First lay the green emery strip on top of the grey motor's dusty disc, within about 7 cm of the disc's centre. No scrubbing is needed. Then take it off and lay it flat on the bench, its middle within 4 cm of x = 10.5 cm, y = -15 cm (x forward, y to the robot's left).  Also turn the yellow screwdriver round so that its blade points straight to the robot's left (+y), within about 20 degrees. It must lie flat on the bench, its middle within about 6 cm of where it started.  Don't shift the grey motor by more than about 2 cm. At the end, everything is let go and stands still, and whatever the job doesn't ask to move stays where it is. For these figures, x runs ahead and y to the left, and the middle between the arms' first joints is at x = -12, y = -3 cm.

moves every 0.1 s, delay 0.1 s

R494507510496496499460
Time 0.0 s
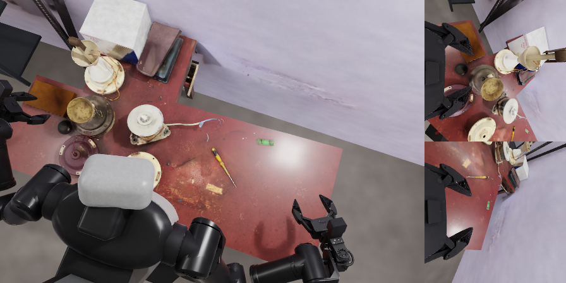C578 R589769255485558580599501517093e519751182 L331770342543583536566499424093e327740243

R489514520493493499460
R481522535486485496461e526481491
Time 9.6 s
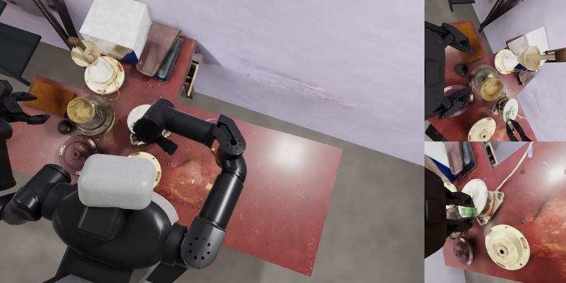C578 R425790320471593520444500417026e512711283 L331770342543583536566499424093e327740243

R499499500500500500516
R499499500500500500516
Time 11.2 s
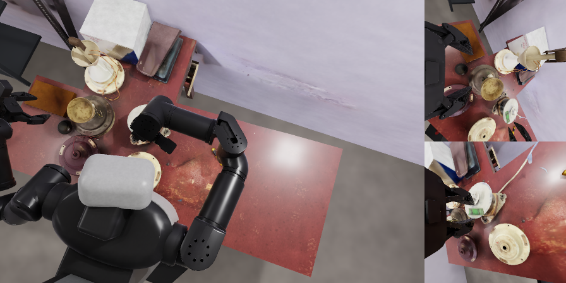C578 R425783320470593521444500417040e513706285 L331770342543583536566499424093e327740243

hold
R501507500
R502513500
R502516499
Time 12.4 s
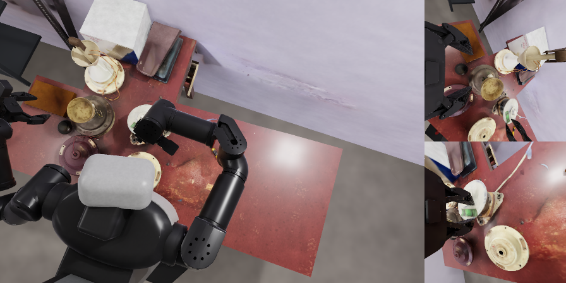C578 R426790320471593521444501417040e513710283 L331770342543583536566499424093e327740243

R499501500501500500460
R499500500501500500470
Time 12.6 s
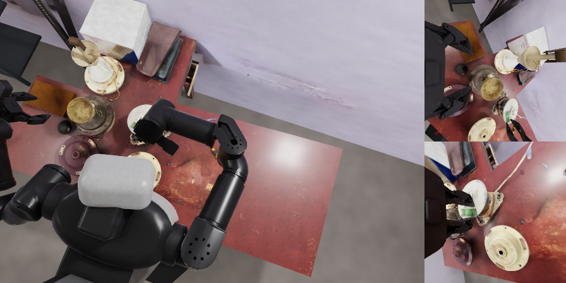C578 R426790320471593521444501417028e513710283 L331770342543583536566499424093e327740243

R499500499500500500476
R507492494500500500476
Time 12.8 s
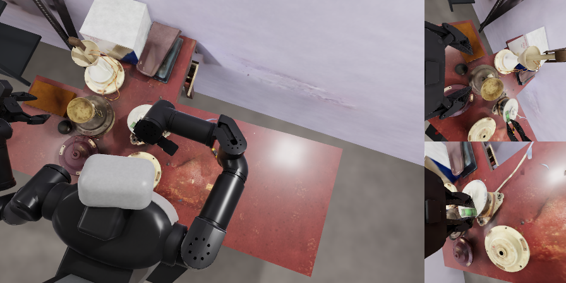C578 R425790320471593521444501417026e514710283 L331770342543583536566499424093e327740243

R515483489500500500476
R531481479
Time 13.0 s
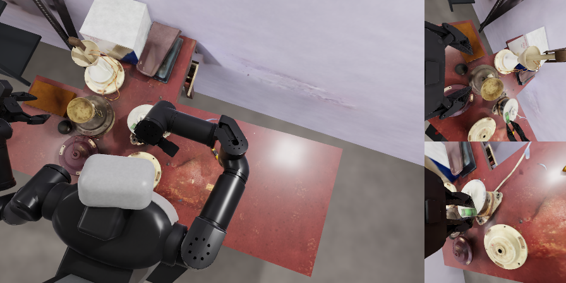C578 R427789318471593520444501417026e516710283 L331770342543583536566499424093e327740243

R542483471501502500490
R548490465500504500490
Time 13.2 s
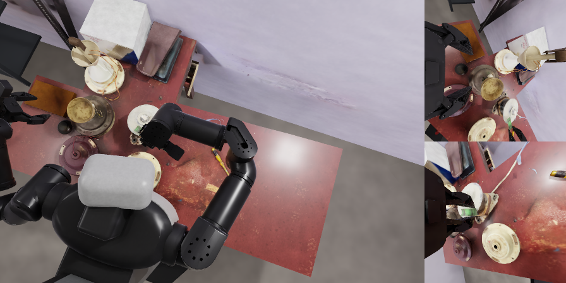C578 R434785313471593521443501418026e523709280 L331770342543583536566499424093e327740243

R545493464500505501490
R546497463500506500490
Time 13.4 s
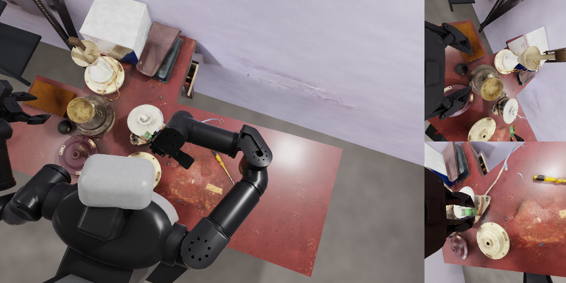C578 R444784306472594522441501420026e533709273 L331770342543583536566499424093e327740243

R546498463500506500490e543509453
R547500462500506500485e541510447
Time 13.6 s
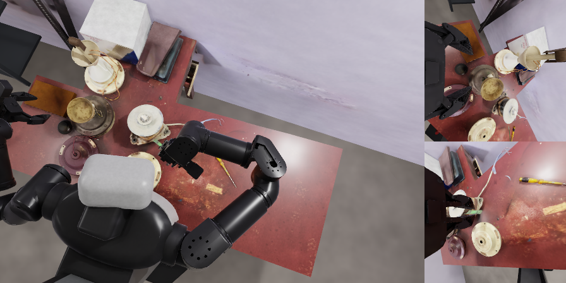C578 R454783298473594523437501422008e543709265 L331770342543583536566499424093e327740243

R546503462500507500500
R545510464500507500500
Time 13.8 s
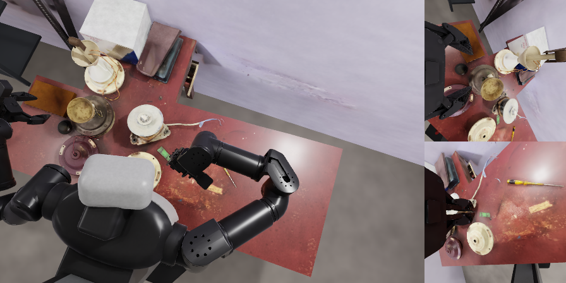C578 R463784291474594524434501425000e551711254 L331770342543583536566499424093e327740243

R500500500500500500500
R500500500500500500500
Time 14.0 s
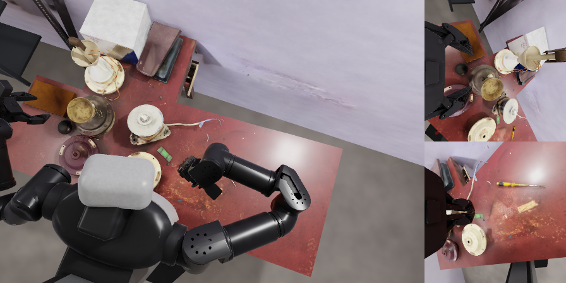C578 R470786285475594524431500427000e556711246 L331770342543583536566499424093e327740243

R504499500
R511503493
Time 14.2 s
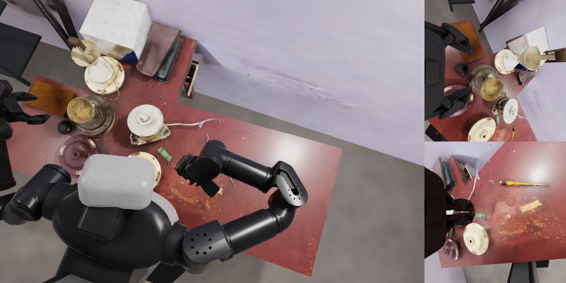C578 R469785286475594524432501427000e555712247 L331770342543583536566499424093e327740243

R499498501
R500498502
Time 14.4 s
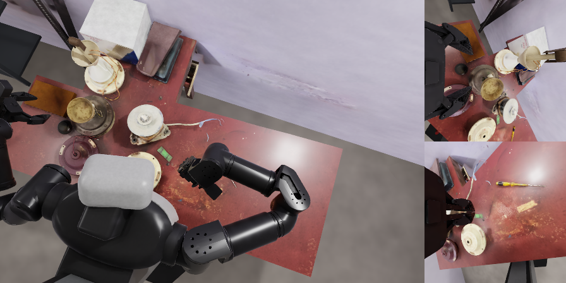C578 R470786285475594524431500427000e556712245 L331770342543583536566499424093e327740243

R500498502
R491508506499500498540
R481517511497500496540
R468531516492500493540
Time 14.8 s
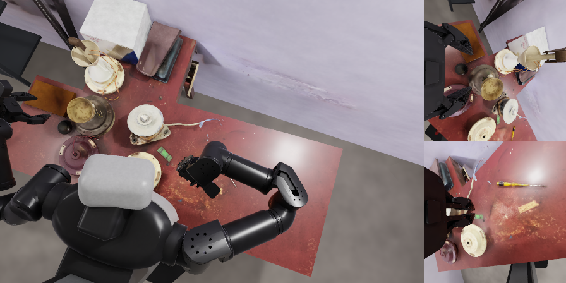C578 R468788287477594523431501428016e553713249 L331770342543583536566499424093e327740243

R463539521489500489522
R462545522488499487511
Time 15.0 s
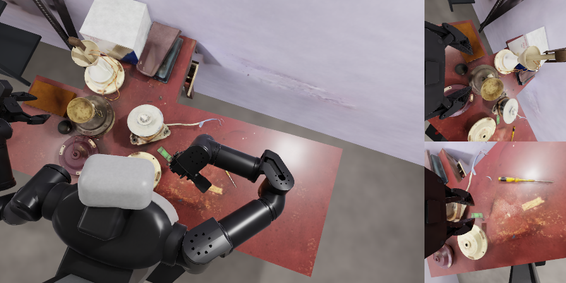C578 R461794290482597517431500428041e543716260 L331770342543583536566499424093e327740243

R466547521488499487500e425515547
R477545515491500490500e438517527
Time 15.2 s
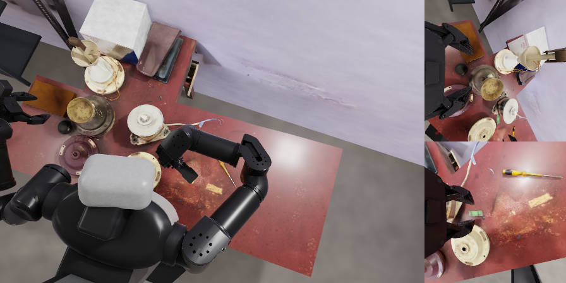C578 R453803295491599509432500427047e529719271 L331770342543583536566499424093e327740243

R484541509493501493500
R494532503496500496500
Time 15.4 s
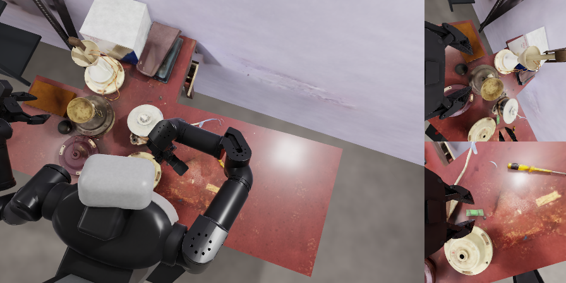C578 R449812298497600503431500427048e517722277 L331770342543583536566499424093e327740243

R497523502
R501512499
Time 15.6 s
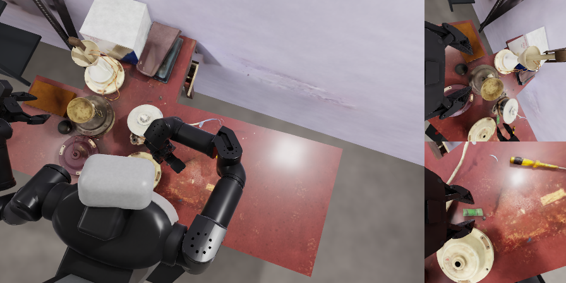C578 R447818299499600501431500427048e512724278 L331770342543583536566499424093e327740243

R500504498
hold
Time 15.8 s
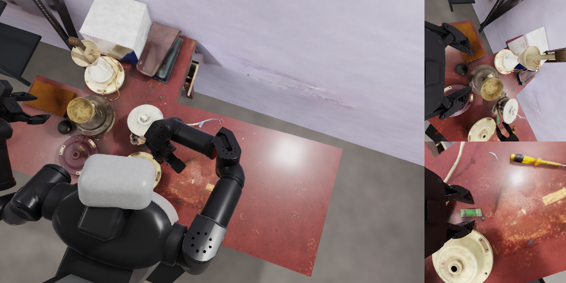C578 R448820299499600501431500427048e512725277 L331770342543583536566499424093e327740243

hold
R499502500
R499504500500499500500
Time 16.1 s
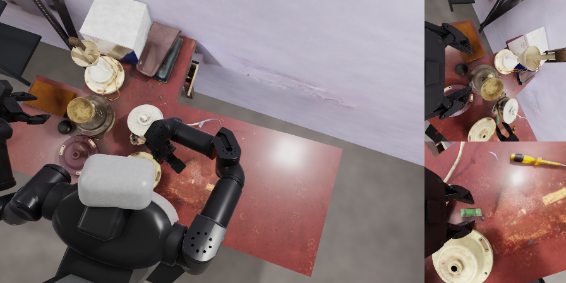C578 R447820298499600501431500427048e512725277 L331770342543583536566499424093e327740243

R500504500
R500504500
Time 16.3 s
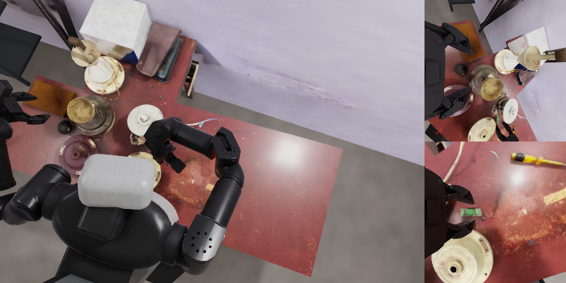C578 R447820299499600501432500427048e511725277 L331770342543583536566499424093e327740243

R500504500500499499500
R500505499
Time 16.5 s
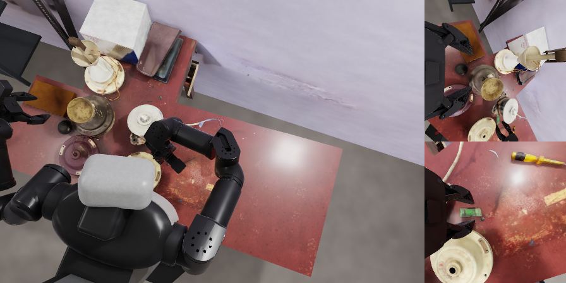C578 R447821299499600501432500427048e511726277 L331770342543583536566499424093e327740243

R500504499
R499504498
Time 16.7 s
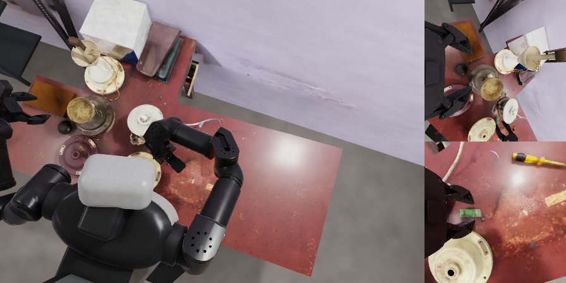C578 R448822299500600501432501426048e510726277 L331770342543583536566499424093e327740243

R500500500
R500500500
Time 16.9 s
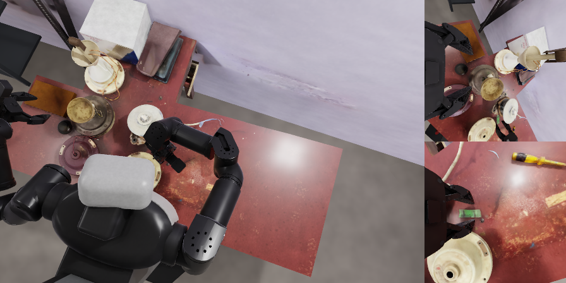C578 R448822299500600501432501426048e510726277 L331770342543583536566499424093e327740243

hold
hold
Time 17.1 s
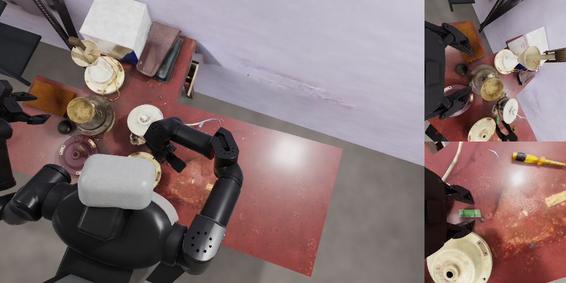C578 R448822299500600501432500426048e510726277 L331770342543583536566499424093e327740243

hold
R499501499
R499503498
R499503498
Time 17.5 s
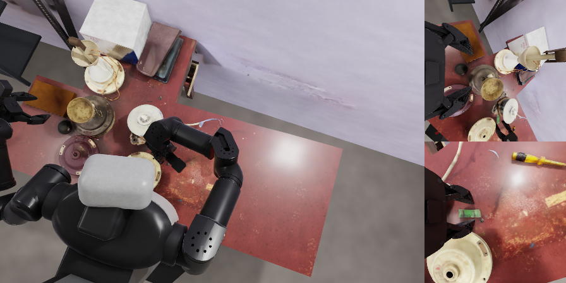C578 R448822299500600501433500426048e510726277 L331770342543583536566499424093e327740243

R498504497
R498505496
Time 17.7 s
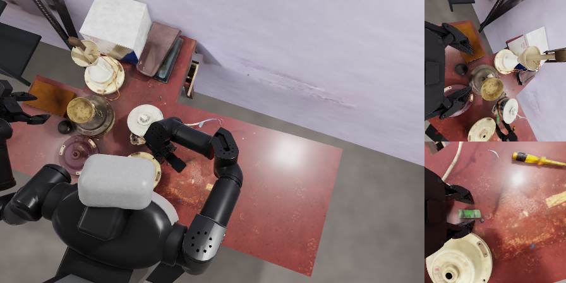C578 R448823300500600501433501426048e510726277 L331770342543583536566499424093e327740243

R500500500
R500500500500500500500
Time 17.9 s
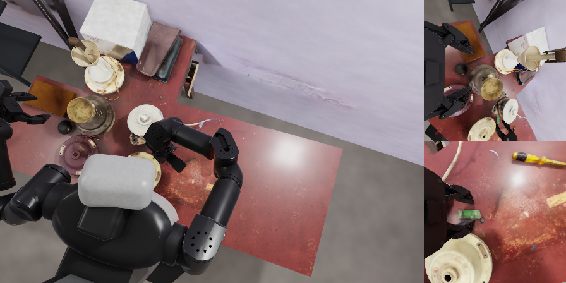C578 R448823300500600501432501426048e510726277 L331770342543583536566499424093e327740243

hold
hold
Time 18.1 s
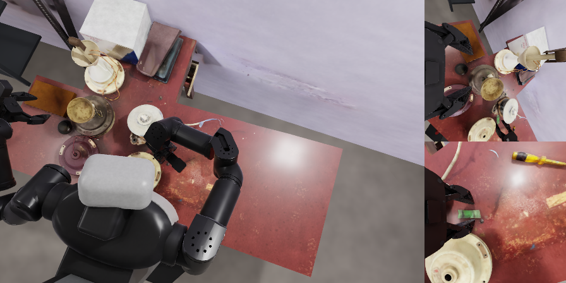C578 R448823300500600501432501426048e510726277 L331770342543583536566499424093e327740243

hold
hold
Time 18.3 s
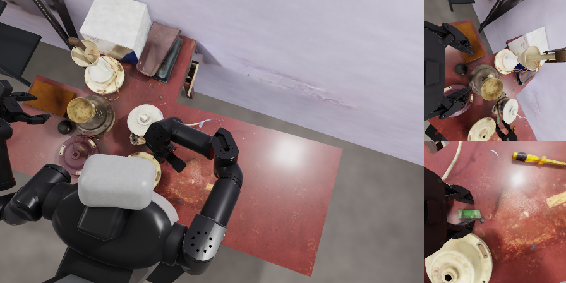C578 R448823300500600501432501426048e510726277 L331770342543583536566499424093e327740243

R501501498499500500495
R503501497499500500495
R503501497
